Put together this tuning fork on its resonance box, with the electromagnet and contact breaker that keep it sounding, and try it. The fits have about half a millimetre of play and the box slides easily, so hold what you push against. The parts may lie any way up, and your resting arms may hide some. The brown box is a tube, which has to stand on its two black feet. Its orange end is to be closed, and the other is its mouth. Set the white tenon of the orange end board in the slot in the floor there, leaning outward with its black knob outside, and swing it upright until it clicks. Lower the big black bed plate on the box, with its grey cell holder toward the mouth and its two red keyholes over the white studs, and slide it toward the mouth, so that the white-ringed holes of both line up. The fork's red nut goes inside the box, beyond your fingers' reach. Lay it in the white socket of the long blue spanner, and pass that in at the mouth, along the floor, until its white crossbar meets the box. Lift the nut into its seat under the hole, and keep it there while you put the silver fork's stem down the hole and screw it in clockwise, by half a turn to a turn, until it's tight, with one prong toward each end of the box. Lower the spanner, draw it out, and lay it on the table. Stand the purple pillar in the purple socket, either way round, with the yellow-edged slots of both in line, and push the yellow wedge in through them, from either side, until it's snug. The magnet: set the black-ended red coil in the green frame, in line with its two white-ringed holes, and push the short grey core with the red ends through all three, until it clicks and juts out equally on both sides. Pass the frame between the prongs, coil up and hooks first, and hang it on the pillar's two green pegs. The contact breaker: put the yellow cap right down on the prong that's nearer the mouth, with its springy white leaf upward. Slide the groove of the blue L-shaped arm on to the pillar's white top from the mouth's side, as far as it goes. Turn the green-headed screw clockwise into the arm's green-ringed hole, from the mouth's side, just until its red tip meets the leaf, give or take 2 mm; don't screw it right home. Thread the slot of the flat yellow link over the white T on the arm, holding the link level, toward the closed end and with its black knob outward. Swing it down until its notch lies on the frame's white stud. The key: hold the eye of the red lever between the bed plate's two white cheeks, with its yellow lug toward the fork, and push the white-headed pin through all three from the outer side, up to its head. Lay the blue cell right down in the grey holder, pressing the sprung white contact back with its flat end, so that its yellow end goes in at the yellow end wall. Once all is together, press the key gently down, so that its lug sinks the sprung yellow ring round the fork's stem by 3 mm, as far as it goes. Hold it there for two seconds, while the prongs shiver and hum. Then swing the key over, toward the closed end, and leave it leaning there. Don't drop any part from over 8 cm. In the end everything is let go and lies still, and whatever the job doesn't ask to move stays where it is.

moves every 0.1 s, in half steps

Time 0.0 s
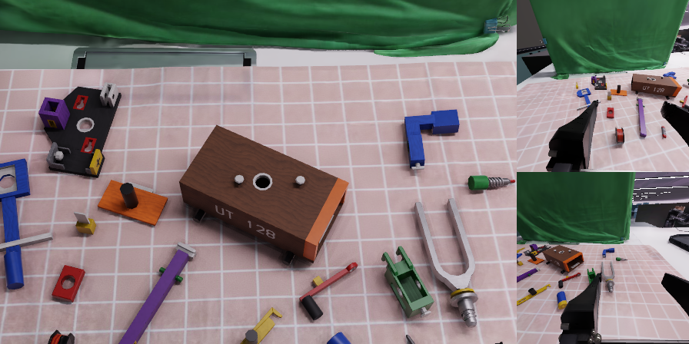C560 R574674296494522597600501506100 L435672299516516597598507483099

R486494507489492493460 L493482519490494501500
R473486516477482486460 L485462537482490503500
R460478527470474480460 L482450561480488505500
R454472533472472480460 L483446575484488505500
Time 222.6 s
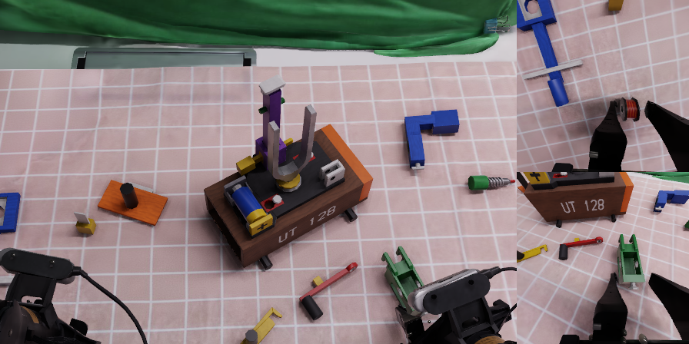C560 R552710320474571565592499539058 L437708308505596526597501477047

hold
R500500500498500500460 L502500500500500498460
R500500500498500500460 L500500500500500498460
R500500500498500500460 L500500500500500500468
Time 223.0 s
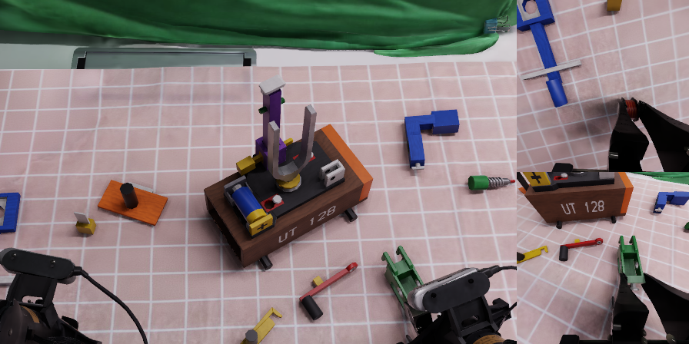C560 R551710320473571566592499539032 L437708308506596526597500476022

R502502498498500500470 L498500500500500500480
R502502498498500500470 L498500500500498500480
R500502498500500500470 L498500500500498500480
hold
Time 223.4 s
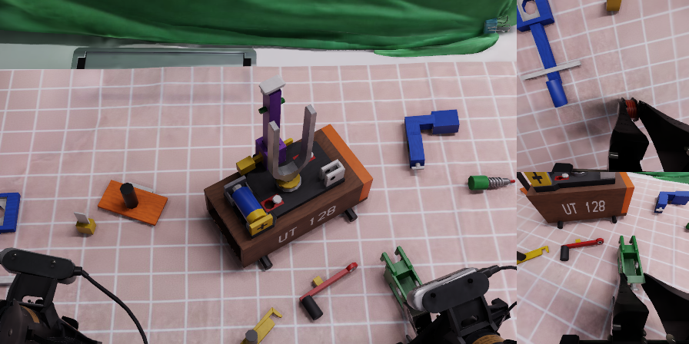C560 R551710320473571565592499539032 L437708308506596526597500476022

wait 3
R500488498 L500486498
R500474500 L502472498
R502458502500500496490 L508444501502506498490
R503442508502498494490 L515420507504510498490
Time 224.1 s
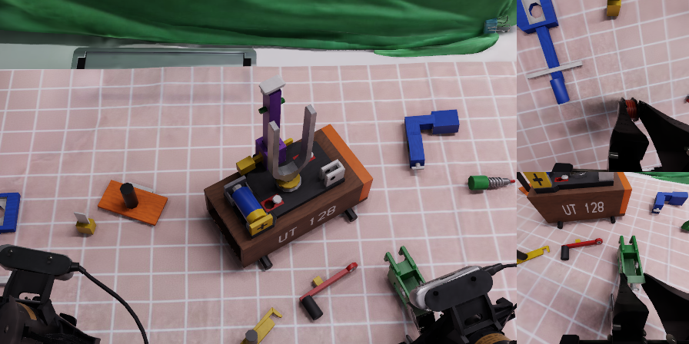C560 R552707319475572564592498539032 L438703309507596526597500477022

R499438510505492488490 L527410508508518497490
R499444508505488482490 L537410507510524495490
R498448506504486478490 L542414505512528493490
R490454501503482480490 L548418502514532493490
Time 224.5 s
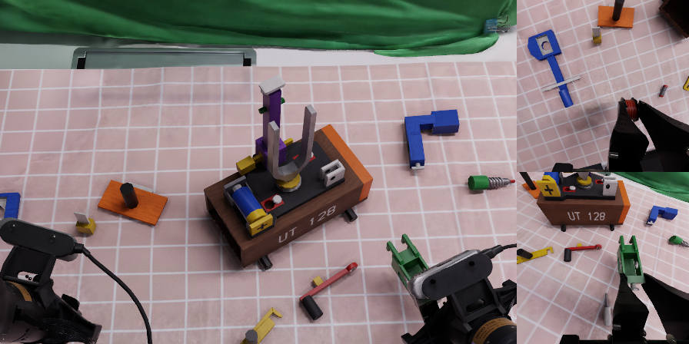C560 R552699320478574563589489544032 L443690311512594531594499465022

R484458497501480482490 L554418500516534493490
R484464495501480486490 L548428500514530495490
R475464490499476488490 L550428498516532493490
R467462486497472492490 L552426496518534493490
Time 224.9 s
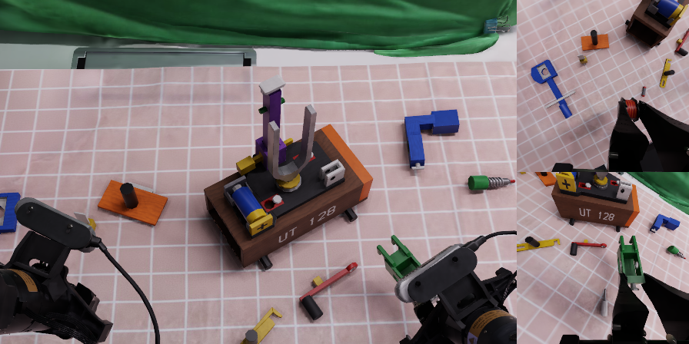C560 R549695319478577559581481555032 L451679312521591535587499450022

R465464487498476496490 L546436497516530493490
R457462483498472500490 L550434494516530493490
R450458480498468502490 L554428492518534493490
R457462483500472502490 L546436493516530495490
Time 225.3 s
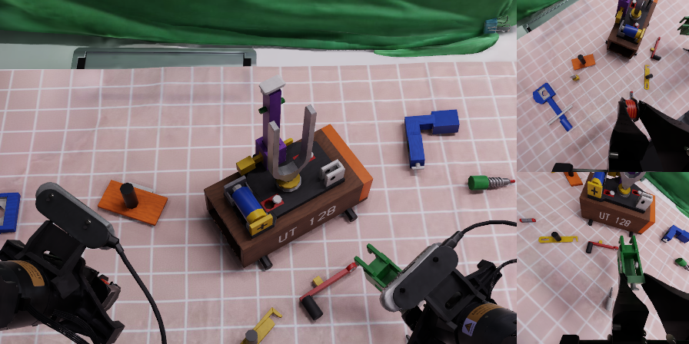C560 R543691316470580553571482568032 L458670312531587539577501437022

R453458481500470506490 L547434491518530493490
R448454478501468508490 L553430488518532493490
R453456481503470508490 L547436487516530493490
R450452480505470510490 L549434484518530493490
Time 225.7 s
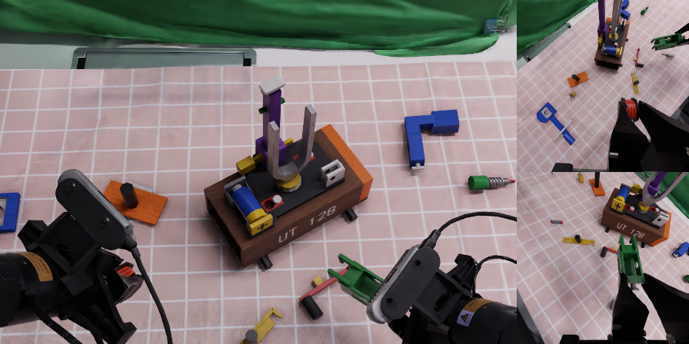C560 R536686313460579546559484579032 L466661311540582540567504426022

R446450476505468510490 L553430482518534493490
R452454479505472510490 L547436485516530493490
R450448476507468514490 L553432480518532493490
R444440472509464515490 L563428477520538493490
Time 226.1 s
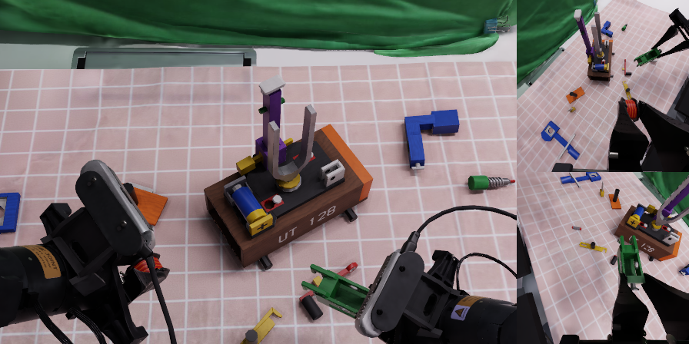C560 R529681309449577539545485588032 L474651310549577541554509416022

R438430468511460517490 L572424473522544492490
R435426467513460519490 L576426470521546490490
R437426464516460521490 L576440468517546491490
R437426462516460523490 L578450466516546493490
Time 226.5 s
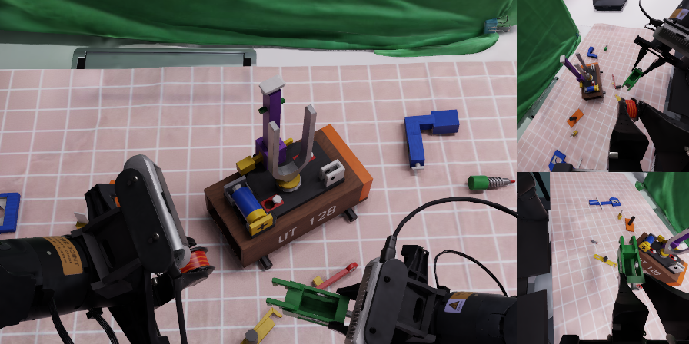C560 R519672305435569531527483595032 L486641306562570535533517407022

R439428462518460525490 L578468464516548493490
R439430460520460525490 L576482464516548493490
R458448471515472519490 L568498465515546491490
R475464482509484511490 L558504472515540489490
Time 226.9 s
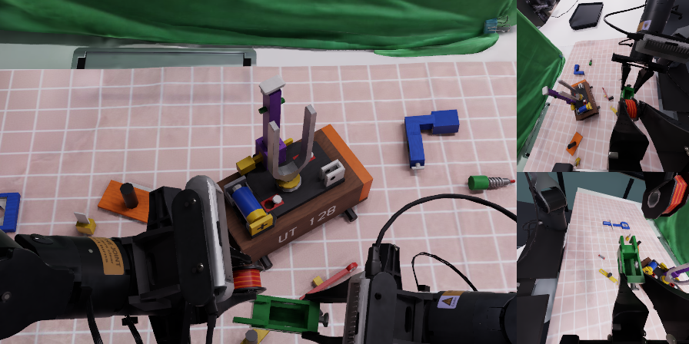C560 R512664301424560524511476596032 L498639301572566523509523403022

R487478489502494506490 L548510474511532491490
R491482493 L531508482508522493490
R494484494 L523508484506516494490
R496484494 L517510487506514494490
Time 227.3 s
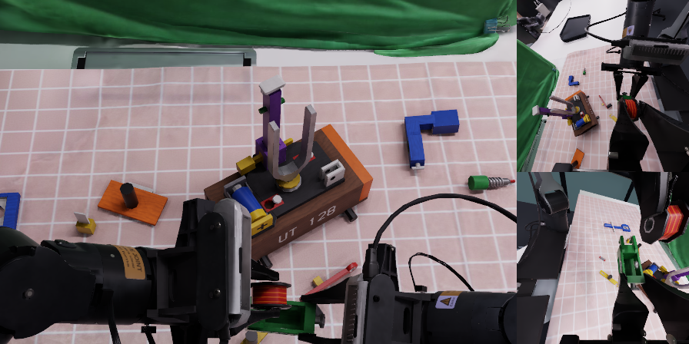C560 R511663300423559523510475596032 L503642299576562516498527404022

R496488496 L517512487506512494490
R498490496 L515510487506512496490
R500494498 L515508489506510496490
R500496498 L515508489506510496490
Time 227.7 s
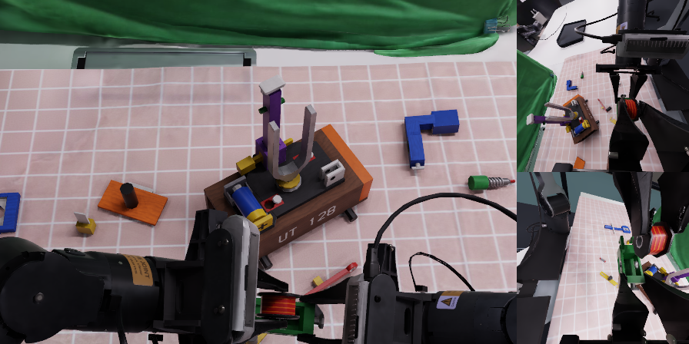C560 R511662299422559523510475596032 L505644297578561513493530405022

L513508489506510494490
L513506489504510494490
L509502491504506496490
L506498494
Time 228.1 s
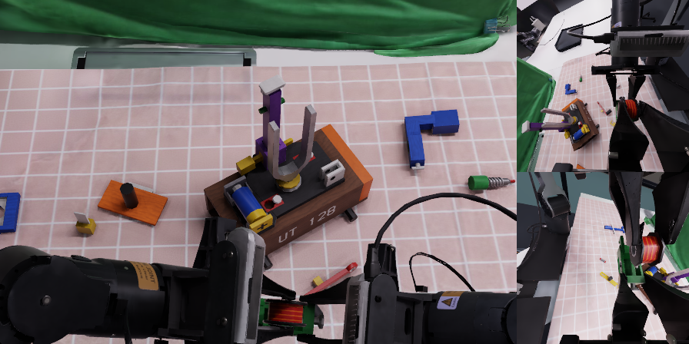C560 R510662299422558523510475596032 L506646296580559512490532406022

L504496496
L504496496
L502496496
L502496496
L502496496
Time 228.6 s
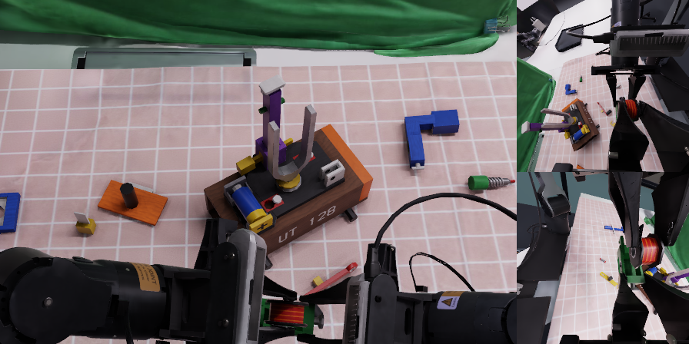C560 R510662299422558523510475596032 L506646296580559512490532406022

L502496496
L502496498
hold
hold
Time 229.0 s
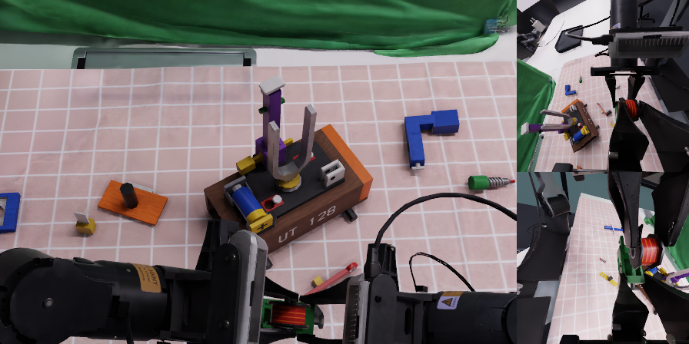C560 R510662299422558523510475596032 L507646296580558511490532406022

L498502502
L498508504498502500490
L498510504
L498514506
L497520508
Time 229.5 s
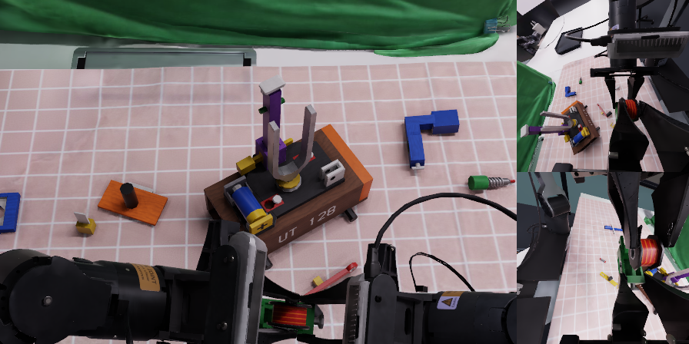C560 R510662299422558523510475596032 L507646296581557510489533406022

L497520508
L498516506
L498510504
L498508506
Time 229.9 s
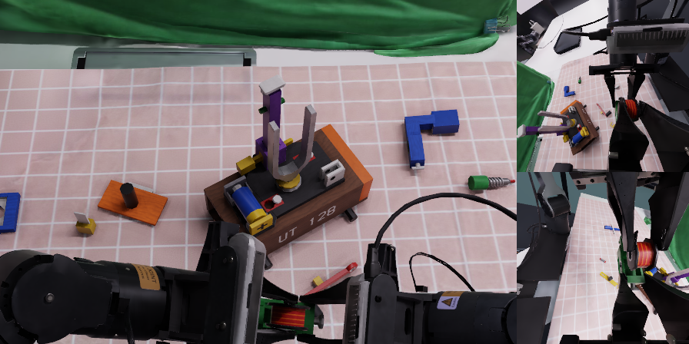C560 R510662299422558523510475596032 L506648296581558510488532406022

L500508506
L500508506
L500506504
hold
hold
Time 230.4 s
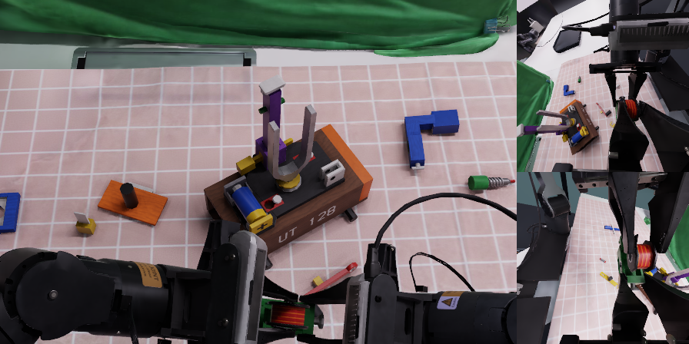C560 R510662299422558523510475596032 L506649296581558510488532406022

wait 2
L498502500500500498508
L498504502
L498506502
L500506502
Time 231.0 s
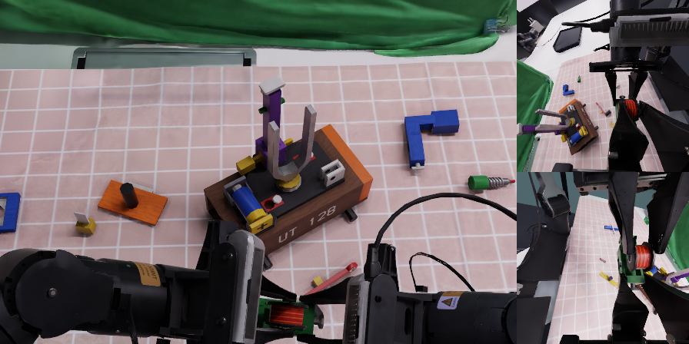C560 R510662299422558523510475596032 L506649297581558509489531406022

L500508502
L500508502
L500506500
L500504498
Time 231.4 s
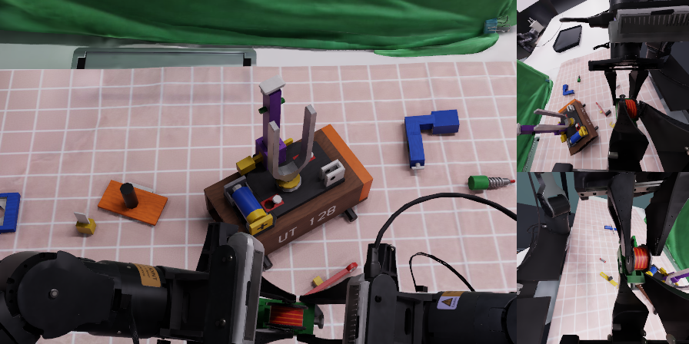C560 R510662299422558523510475596032 L506650297581558509489531406022

L500504496
L500502494
L499500492
L499498492
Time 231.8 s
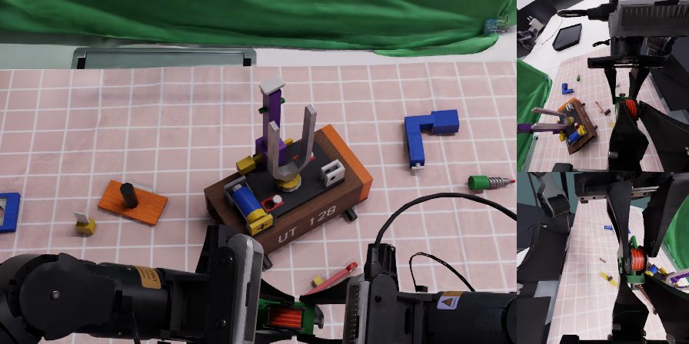C560 R510662299422558523510475596032 L506652297581558510489531405022

L499496490
L499496488
L499498490500502500500
L499498492
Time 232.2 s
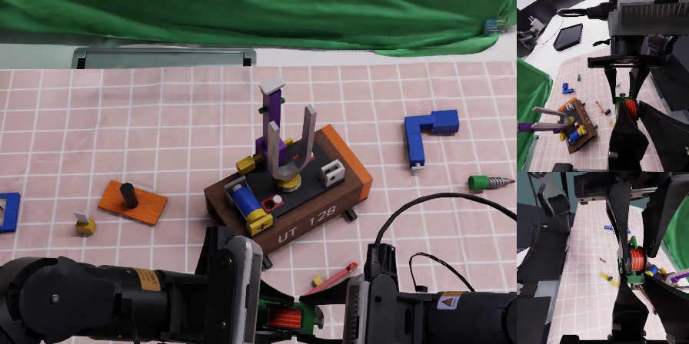C560 R510662299422558523510475596032 L506652297581558510490531406022

L499500492
L500502494498502500500
L500502496496502500500
L498504500494502500500
L500504500492504501500
L500504502492504501500
hold
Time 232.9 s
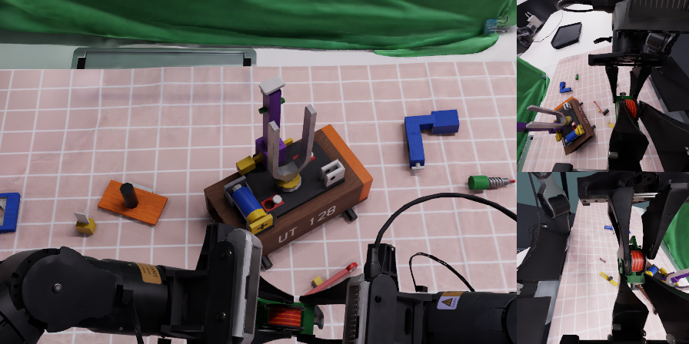C560 R510662299422558523510476596032 L506653297581558508490527404022

hold
hold
hold
hold
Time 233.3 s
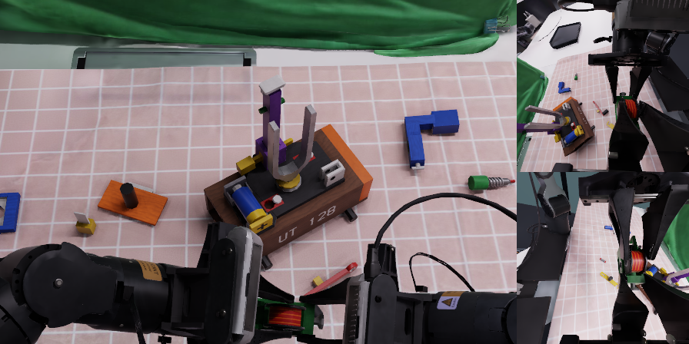C560 R510662299422558523510476596032 L506653297581558507489526404022

hold
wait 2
L500502500
L500506502498500500500
L500510502
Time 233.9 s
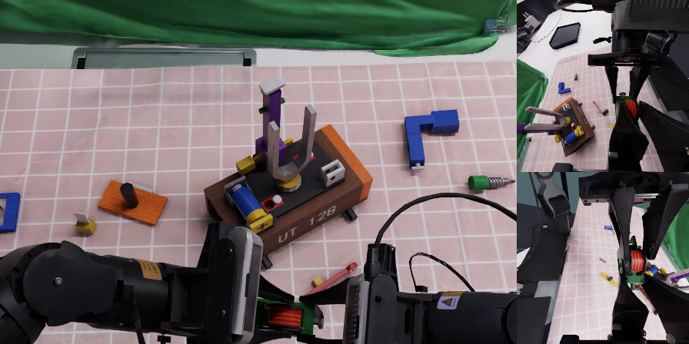C560 R510662299422558523510476596032 L506653297581558507489526404022

L498514502496498500500
L498516502
L498518504
L498520504
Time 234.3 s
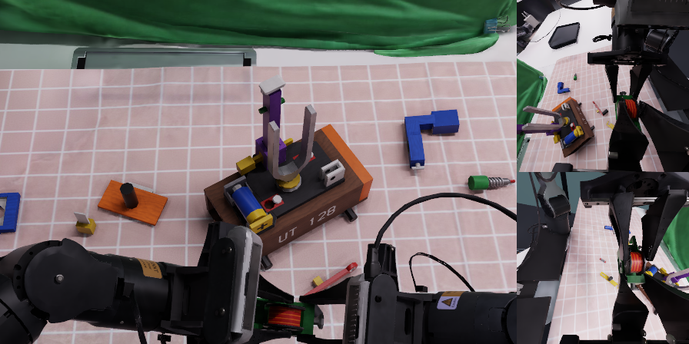C560 R510662299422558523510476596032 L506654298581558506488526404022

L498520504
L498520504
L498520506
L498518504
